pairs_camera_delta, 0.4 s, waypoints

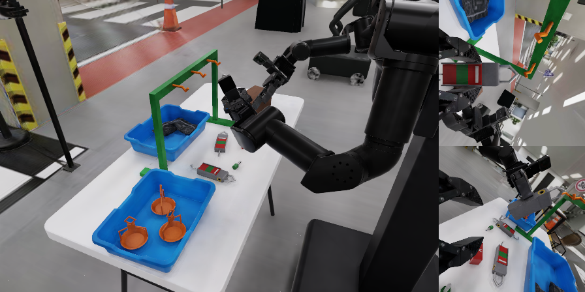R 159 -169 1229, -50 74 -45, -42 25 87, 60. L 52 -187 1128, -10 -46 88, 89 -44 -13, 44. Camera 721, 0 -83 -57

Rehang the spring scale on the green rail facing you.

R: position x=+40 y=-15 z=+60 rotation rx=+14.7 ry=+20.3 rz=+3.9 grip=-8 | L: position x=-12 y=-41 z=+36 rotation rx=-2.2 ry=-23.9 rz=+1.6 grip=-14
